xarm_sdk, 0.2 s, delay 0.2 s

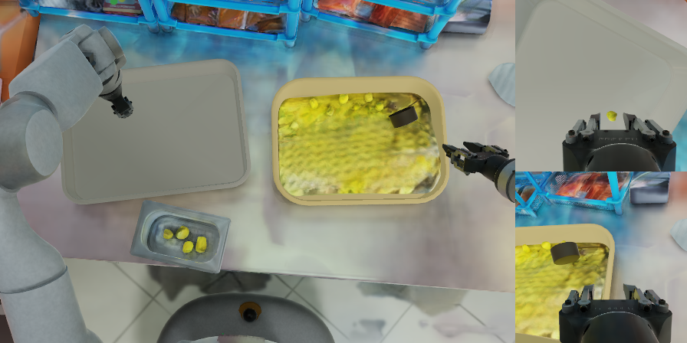R 492 -397 103, 50 31 -81, 23 -95 -22, 46. L 543 300 28, 0 1 -100, 77 64 0, 37. Camera 154 -21 1353, 20 1 -98, 7 -100 0
right.set_servo_cartesian([491.9, -396.8, 102.7, -164.6, -32.9, 4.9])
right.set_gripper_position(383)
left.set_servo_cartesian([543.1, 299.7, 28.4, 179.8, -0.4, 129.7])
left.set_gripper_position(305)

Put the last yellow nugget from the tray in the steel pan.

right.set_servo_cartesian([491.9, -397.0, 102.6, -164.7, -32.9, 4.9])
right.set_gripper_position(385)
left.set_servo_cartesian([544.9, 299.3, 20.2, 179.7, 0.0, 129.9])
